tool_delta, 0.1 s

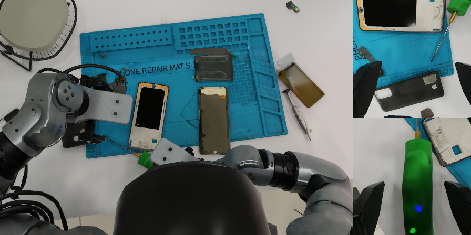R -30 696 13, -61 78 12, 49 25 84, 63. L -139 627 114, 26 96 -5, -15 -1 -99, 82. Camera 730, 0 98 18, 100 0 0

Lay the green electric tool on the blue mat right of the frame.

R493502507499499500499 L500500500500500500500
